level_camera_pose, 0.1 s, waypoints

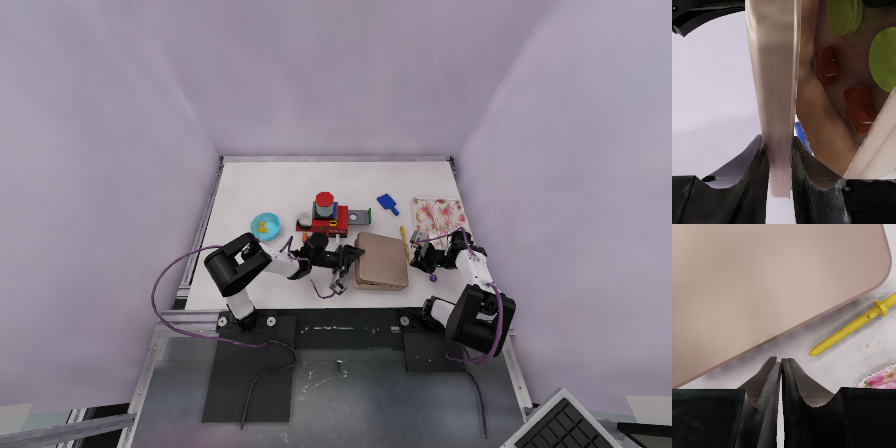R 284 879 360, -65 67 36, 50 3 87, 0. L 91 842 373, 95 30 -2, -30 95 0, 17. Camera 945, 1 86 51, 100 -1 0
R571720340435567536550503587000 L523711343595530498470595500017

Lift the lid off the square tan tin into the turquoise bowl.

R574713339435567537550501587000 L523704344596528498472596500000
